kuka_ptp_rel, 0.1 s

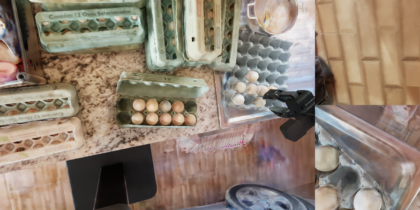R joints 89 -70 -76 -83 25 -52 56, 204 -648 90, 3 -5 -100, 87 49 0, 46. L joints -3 11 29 -147 -4 70 -52, 488 322 287, 92 -30 -25, -31 -95 -1, 95. Camera 307 -89 694, -7 -22 -97, -14 -96 23

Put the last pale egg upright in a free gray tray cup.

R: PTP_REL {A1 0.34, A2 -2.21, A3 -1.13, A4 -3.54, A5 2.29, A6 -3.77, A7 -2.52}
